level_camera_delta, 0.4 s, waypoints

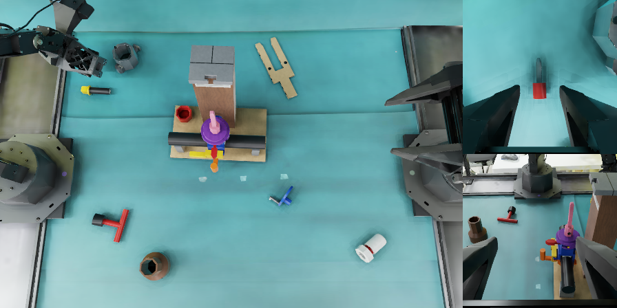R 210 438 157, -99 17 0, 1 1 100, 61. L -362 759 442, 15 94 32, 91 -1 -42, 31. Camera 784, -2 96 26, 100 2 0

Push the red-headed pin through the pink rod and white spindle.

R500500500500500500499 L500512494498501500499
